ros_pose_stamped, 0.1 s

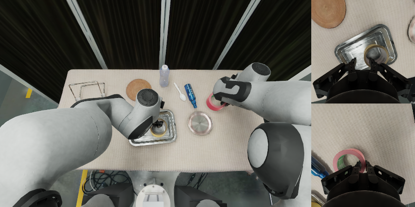R 555 -375 46, 0 0 -100, -38 -92 0, 14. L 404 43 79, 1 2 -100, -30 -95 -2, 45. Camera 187 3 858, 39 2 -92, 5 -100 0
right_pose: {position: {x: 0.5545, y: -0.3752, z: 0.0463}, orientation: {x: -0.981, y: 0.194, z: -0.001, w: 0.001}}
right_gripper: {position: 0.0144}
left_pose: {position: {x: 0.4039, y: 0.0425, z: 0.0788}, orientation: {x: -0.988, y: 0.153, z: -0.004, w: 0.011}}
left_gripper: {position: 0.0446}

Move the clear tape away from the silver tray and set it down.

right_pose: {position: {x: 0.5545, y: -0.3752, z: 0.0463}, orientation: {x: -0.981, y: 0.195, z: -0.002, w: 0.001}}
right_gripper: {position: 0.0004}
left_pose: {position: {x: 0.4092, y: 0.0334, z: 0.0493}, orientation: {x: -0.988, y: 0.153, z: 0.002, w: -0.003}}
left_gripper: {position: 0.0046}
